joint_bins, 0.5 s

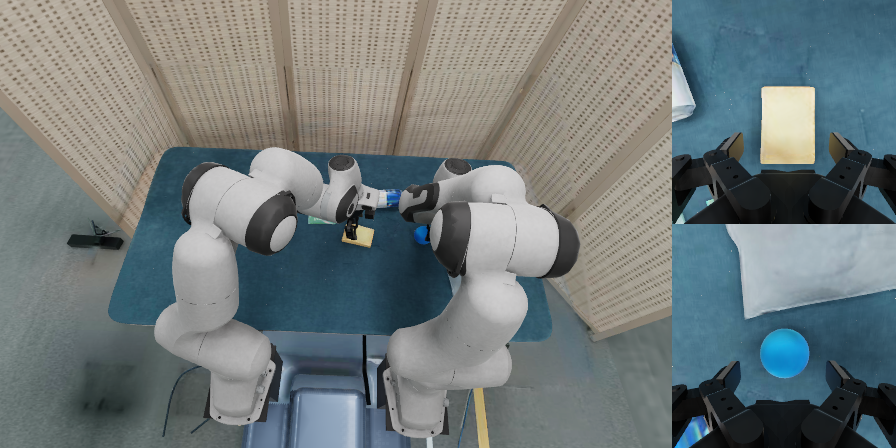R joints -2 9 -3 -144 1 153 38, 463 -296 85, 1 0 -100, -100 0 -1, 85. L joints -17 22 -15 -130 -12 155 35, 459 -61 66, -3 -19 -98, -98 17 0, 85. Camera -158 -3 1159, 49 1 -87, 6 -100 2

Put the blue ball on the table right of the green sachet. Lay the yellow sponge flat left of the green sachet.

128 141 129 129 130 140 126 255 126 137 129 130 129 135 127 255
